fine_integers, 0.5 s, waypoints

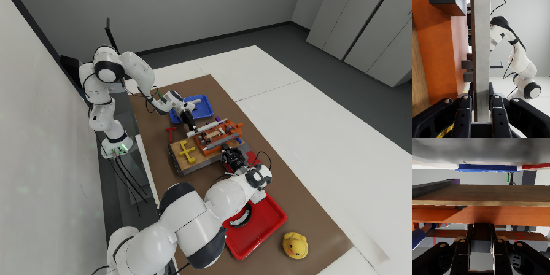R 587 -64 123, -2 100 1, -100 -2 -2, 25. L 470 94 152, 5 -100 -1, -2 -1 100, 21. Camera 245 -528 951, 26 55 -79, 90 -43 0
58748,-6387,12270,-12246,11825,12122,2545,47029,9440,15165,15760,246,484,2092

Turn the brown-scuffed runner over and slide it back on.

58530,-6167,11783,-12206,12074,12254,3,51629,9512,15175,15749,361,413,19
